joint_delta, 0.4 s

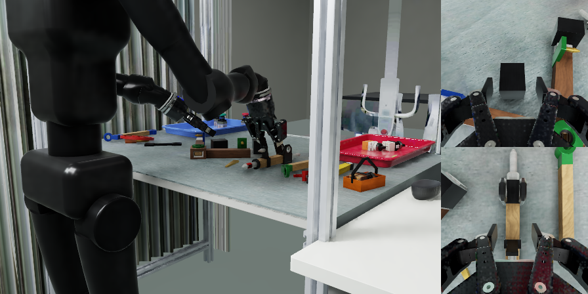R joints -27 -13 25 -79 65 25 75, 470 -220 52, 35 -3 -94, -8 -100 1, 51. L joints -38 20 -68 -76 -40 17 -19, 491 48 71, 69 -44 -58, -53 -85 1, 59. Camera -503 -952 289, 71 68 -19, 69 -72 -1

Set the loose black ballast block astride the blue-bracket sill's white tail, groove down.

R502500495505497502495499 L500500500500500500500501
